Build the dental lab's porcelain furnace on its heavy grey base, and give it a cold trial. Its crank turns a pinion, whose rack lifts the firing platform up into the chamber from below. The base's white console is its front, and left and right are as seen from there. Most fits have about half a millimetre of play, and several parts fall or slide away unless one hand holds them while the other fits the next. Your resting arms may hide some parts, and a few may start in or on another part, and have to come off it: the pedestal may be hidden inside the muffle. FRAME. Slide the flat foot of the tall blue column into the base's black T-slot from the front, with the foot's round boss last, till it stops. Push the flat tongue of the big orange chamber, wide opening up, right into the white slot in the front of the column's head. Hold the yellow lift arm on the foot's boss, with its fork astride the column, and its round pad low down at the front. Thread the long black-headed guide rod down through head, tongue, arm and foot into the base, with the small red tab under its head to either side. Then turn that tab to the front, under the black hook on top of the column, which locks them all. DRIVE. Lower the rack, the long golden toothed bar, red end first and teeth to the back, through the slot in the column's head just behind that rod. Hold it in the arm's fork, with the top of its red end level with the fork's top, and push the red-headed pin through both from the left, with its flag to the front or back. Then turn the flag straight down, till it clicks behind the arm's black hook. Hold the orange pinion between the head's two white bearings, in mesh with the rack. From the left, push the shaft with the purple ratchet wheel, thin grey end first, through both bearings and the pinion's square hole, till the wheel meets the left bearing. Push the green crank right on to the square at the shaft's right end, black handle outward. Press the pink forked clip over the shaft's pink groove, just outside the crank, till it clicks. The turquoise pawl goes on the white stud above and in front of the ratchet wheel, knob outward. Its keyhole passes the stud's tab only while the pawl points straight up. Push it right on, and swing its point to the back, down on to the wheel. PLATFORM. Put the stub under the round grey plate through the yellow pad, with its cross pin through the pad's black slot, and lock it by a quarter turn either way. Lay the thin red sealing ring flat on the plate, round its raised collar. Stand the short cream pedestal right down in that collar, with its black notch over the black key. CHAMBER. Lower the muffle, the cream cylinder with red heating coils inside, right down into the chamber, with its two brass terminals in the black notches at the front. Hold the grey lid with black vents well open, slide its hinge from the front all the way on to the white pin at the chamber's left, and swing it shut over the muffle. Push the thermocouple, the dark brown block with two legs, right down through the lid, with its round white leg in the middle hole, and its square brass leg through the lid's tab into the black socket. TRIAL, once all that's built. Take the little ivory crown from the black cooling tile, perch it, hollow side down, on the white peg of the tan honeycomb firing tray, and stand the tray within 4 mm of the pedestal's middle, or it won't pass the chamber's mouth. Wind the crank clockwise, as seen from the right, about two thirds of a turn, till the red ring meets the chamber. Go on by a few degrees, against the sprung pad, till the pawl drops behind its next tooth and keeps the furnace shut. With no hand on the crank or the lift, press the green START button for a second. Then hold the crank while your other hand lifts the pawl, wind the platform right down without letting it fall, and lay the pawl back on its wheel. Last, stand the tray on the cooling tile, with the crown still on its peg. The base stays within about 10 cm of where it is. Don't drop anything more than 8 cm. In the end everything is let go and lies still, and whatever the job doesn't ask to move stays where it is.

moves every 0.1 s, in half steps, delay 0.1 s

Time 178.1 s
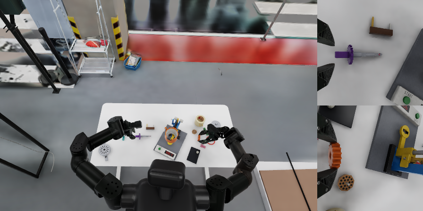C556 R590840399437576513520499598051e624753313 L460830400527595515512512401036e401734326

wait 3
R500502498
R500504500
R500508500
R500510498
R502510498
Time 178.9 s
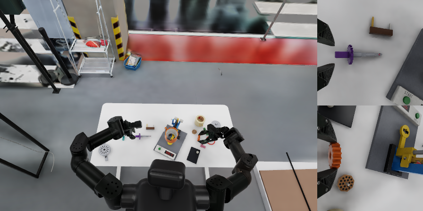C556 R589841399436576513520500598051e623754313 L460830400527595515512512401036e401734326

R502512498
R502512498
R500514498
R502510500
R500504498
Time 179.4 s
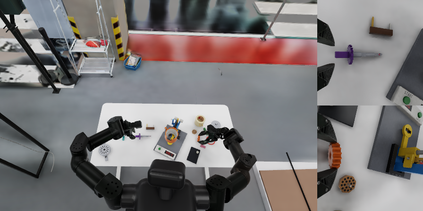C556 R589843399436576513520499598051e622755314 L460830400527595515512512401036e401734326

hold
hold
R504504499
R504504499
R502502498
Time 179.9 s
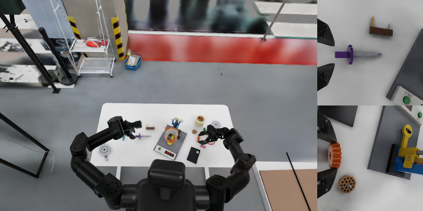C556 R589844399436576513520499598051e622755314 L460830400527595515512512401036e401734326

R500500500
hold
hold
hold
R500500500500500500520
